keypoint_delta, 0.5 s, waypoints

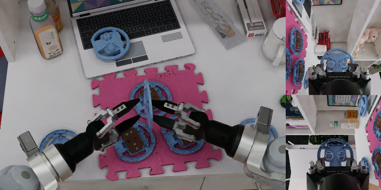R 20 834 431, -92 0 39, -1 100 0, 63. L -14 837 432, 80 0 61, 0 -100 0, 75. Camera 1007, 0 87 49, 100 0 0

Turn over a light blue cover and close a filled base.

R500500500500511500500490500 L512496513500497501498506499
